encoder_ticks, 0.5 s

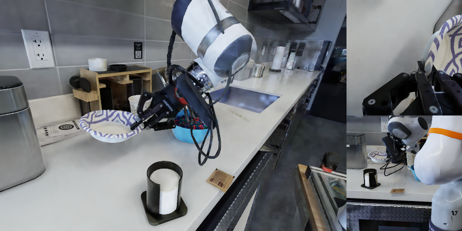R joints 29 5 -15 -134 113 162 -42, 589 142 96, 63 44 -65, 50 41 76, 12. Camera 337 483 311, 37 -84 -39, -90 -42 6
2378,2104,1876,523,3339,3896,1575,12

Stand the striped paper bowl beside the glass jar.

2377,2080,1878,500,3307,3895,1611,13
